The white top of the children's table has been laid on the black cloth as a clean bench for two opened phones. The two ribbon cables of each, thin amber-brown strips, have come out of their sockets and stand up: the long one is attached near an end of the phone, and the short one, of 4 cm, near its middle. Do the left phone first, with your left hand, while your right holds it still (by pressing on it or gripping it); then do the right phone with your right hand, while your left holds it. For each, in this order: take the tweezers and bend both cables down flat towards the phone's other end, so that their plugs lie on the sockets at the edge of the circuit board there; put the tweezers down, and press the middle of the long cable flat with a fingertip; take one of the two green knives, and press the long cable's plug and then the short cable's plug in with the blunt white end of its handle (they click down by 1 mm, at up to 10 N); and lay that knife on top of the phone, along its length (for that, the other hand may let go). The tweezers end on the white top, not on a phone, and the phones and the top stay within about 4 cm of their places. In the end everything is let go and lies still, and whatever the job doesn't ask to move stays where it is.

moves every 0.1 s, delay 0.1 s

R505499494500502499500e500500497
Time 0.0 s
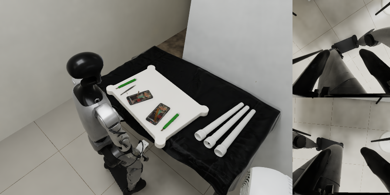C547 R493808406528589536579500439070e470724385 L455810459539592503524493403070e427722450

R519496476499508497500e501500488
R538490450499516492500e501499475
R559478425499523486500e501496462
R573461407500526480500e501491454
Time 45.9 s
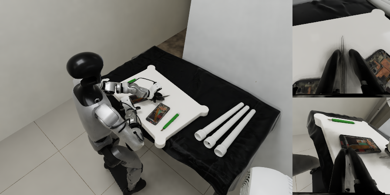C547 R474743461492538592593469520000e487714376 L527745476578557527535497406019e447708462

R502504498 L500500492502503501500
R502504498 L500496493502503501500
R502504498 L501491494
R502504498 L501486496
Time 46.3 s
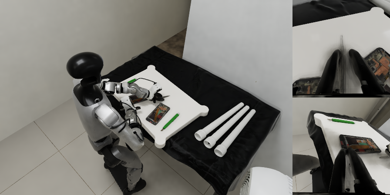C547 R474743461492538592593469520000e487714376 L527744474577557527533500406019e446708462

R502504498 L502483498
R502504498 L503482498
R502503498 L503482498
R502503498 L503486498
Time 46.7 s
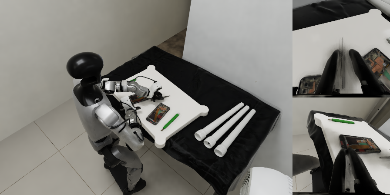C547 R474743461492538592593469520000e487714376 L526741474577558527533501405019e446708463

R502504498 L503489499
R502504498 L503492499
R502504498 L503493499
R502503498 L503493499
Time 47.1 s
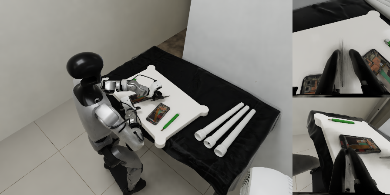C547 R474743461492538592593469520000e487714376 L526739474577558527532500405019e446708463

R502504498 L503493499
R502504498 L503495500
R502504498 L502497500
R502504498
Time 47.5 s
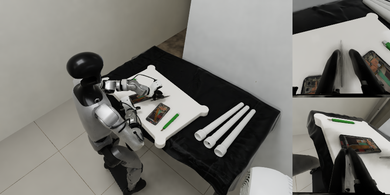C547 R474743461492538592593469520000e487714376 L527738474578557527532500405019e446707463

R502504498
R502504498
R502503498
R502503498
R502503498
R502504498
R502504498 L498500500500502501482
R502504498 L496500499500504501482
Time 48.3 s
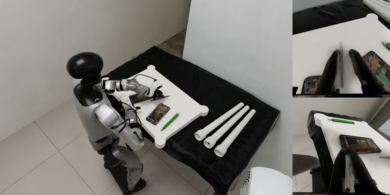C547 R474743461492538592593469520000e487714376 L527738474578557527532500405013e446707464

R502504498 L492500499500509502493
R502504498 L488501497501512502500
R502504498 L484504496501515504500
R502503498 L483504493500516504500
